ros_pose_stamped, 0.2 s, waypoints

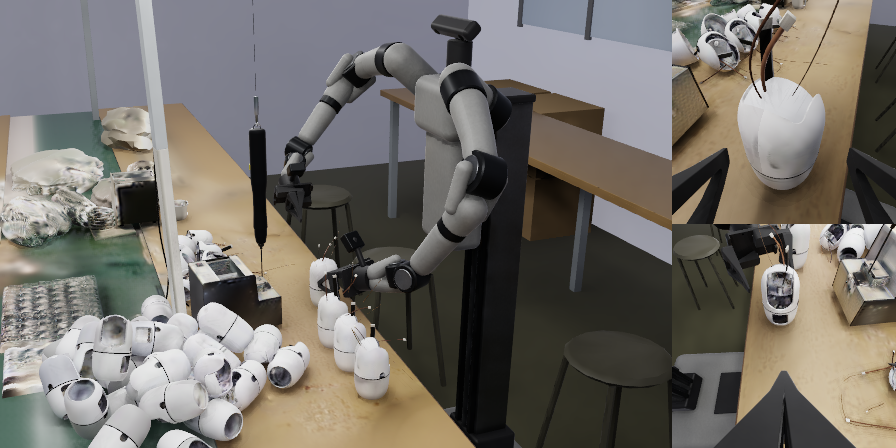R 330 -176 159, 5 86 -50, 100 -5 0, 0. L 317 52 77, 36 -87 -33, -93 -38 0, 89. Camera 930 1692 857, -33 -88 -34, -94 35 0
right_pose: {position: {x: 0.3303, y: -0.1758, z: 0.1586}, orientation: {x: -0.629, y: -0.597, z: -0.362, w: 0.342}}
right_gripper: {position: 0.0000}
left_pose: {position: {x: 0.3169, y: 0.0518, z: 0.0774}, orientation: {x: 0.676, y: -0.456, z: 0.482, w: 0.322}}
left_gripper: {position: 0.0891}

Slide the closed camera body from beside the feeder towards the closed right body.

right_pose: {position: {x: 0.3310, y: -0.1859, z: 0.1594}, orientation: {x: -0.629, y: -0.596, z: -0.365, w: 0.340}}
left_pose: {position: {x: 0.3172, y: 0.0586, z: 0.0883}, orientation: {x: 0.689, y: -0.479, z: 0.450, w: 0.306}}
left_gripper: {position: 0.0898}
